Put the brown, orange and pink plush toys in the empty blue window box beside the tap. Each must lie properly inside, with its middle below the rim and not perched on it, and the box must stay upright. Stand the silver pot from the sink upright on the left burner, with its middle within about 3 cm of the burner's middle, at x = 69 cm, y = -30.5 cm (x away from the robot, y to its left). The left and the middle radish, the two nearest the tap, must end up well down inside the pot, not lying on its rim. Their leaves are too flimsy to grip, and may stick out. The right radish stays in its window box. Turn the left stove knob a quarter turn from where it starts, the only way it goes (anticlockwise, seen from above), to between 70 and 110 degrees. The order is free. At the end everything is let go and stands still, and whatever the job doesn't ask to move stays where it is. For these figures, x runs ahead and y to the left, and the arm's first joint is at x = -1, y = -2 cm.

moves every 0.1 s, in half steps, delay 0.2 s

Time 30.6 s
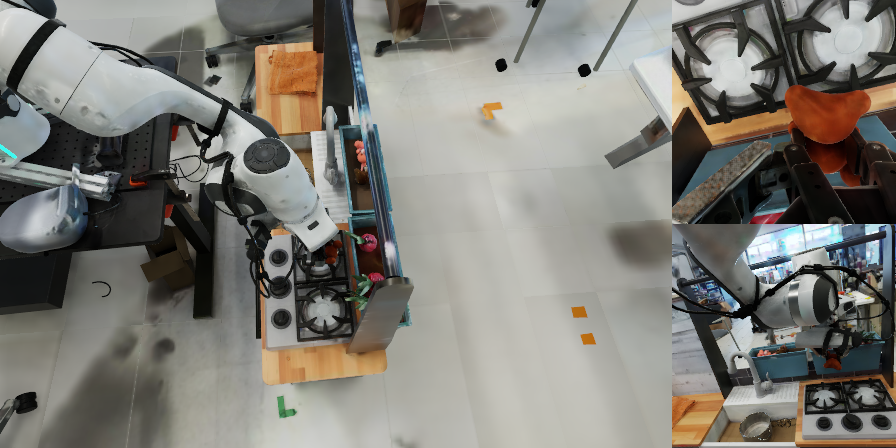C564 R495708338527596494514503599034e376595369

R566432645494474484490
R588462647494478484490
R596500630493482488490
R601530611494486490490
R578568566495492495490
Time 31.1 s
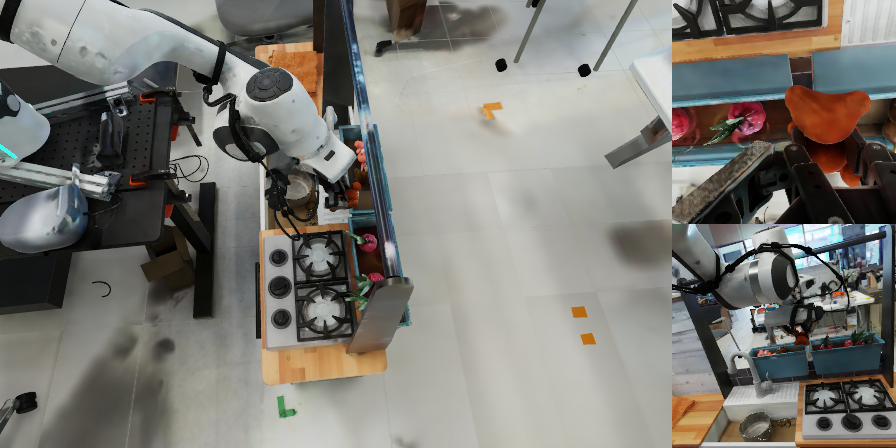C564 R507692363537593498497503600034e376587377

R556594529496498501490
R537598499
R528590489495502503490
R522570487
R519554490
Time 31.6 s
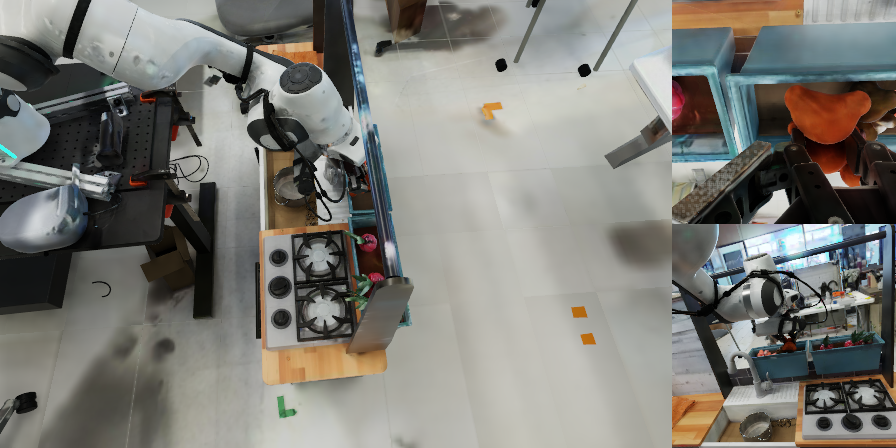C564 R517704376537593500493503600033e383601384

R516530496495498497490
R513512497495498497490
R511500499495498497490
R511494499
R508494500
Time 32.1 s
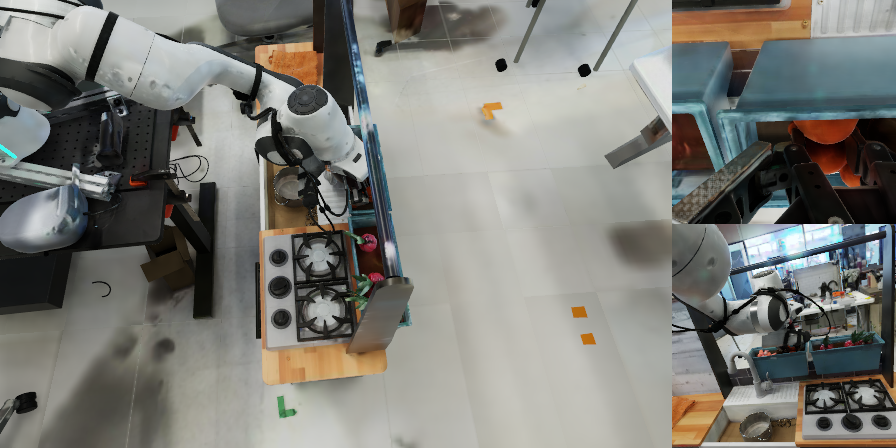C564 R518714375536593500493503600033e385612385

R506496500
R504498499
R504498499
R504498499
R504498499
R504498499
R504500501
hold
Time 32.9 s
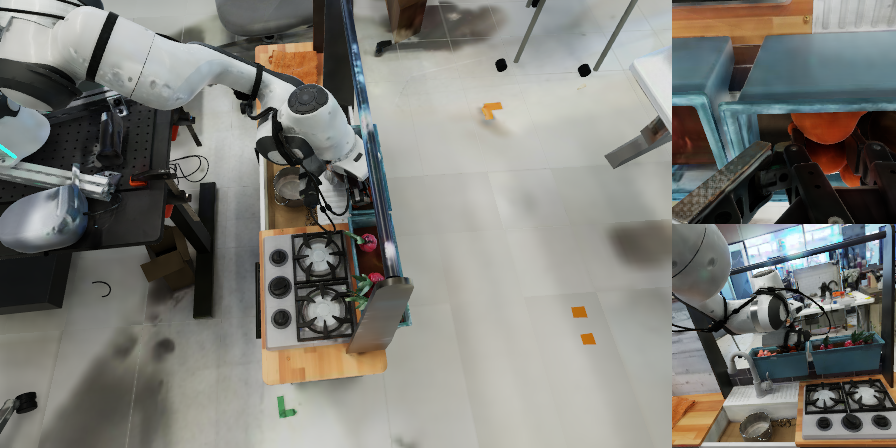C564 R519713375537593500493503600033e385612385

hold
hold
R502498499
R502498499
hold
hold
